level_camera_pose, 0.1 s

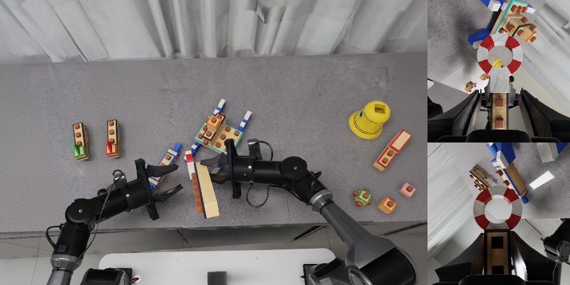R -35 733 267, -92 37 17, 15 69 -71, 31. L -109 717 238, 79 35 50, -15 -69 71, 49. Camera 888, -2 91 42, 100 2 0
R491683317408537517515569429031 L473679310579535550485431571049

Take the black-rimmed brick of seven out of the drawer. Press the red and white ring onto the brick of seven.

R492683317409537517514569429000 L469677309578539549495427568050
